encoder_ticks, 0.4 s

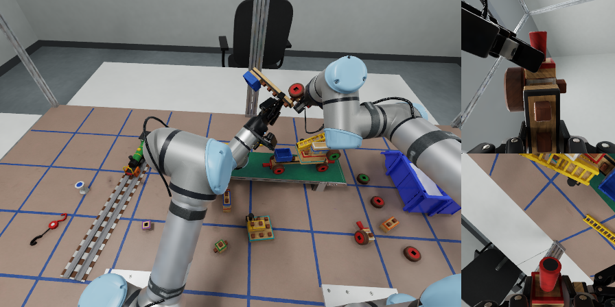R joints 102 -96 103 -143 -98 -218, 576 -155 428, 71 2 -70, -51 70 -50, 31. L joints -108 -136 -89 80 66 79, 613 -87 405, 60 -62 51, 40 -32 -86, 32. Camera -110 57 897, 67 3 -74, 6 -100 1
3205,958,3225,419,935,-433,31,815,504,1039,2958,2801,2943,32

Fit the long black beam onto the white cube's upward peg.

3210,958,3229,414,932,-431,0,815,504,1039,2958,2801,2943,0
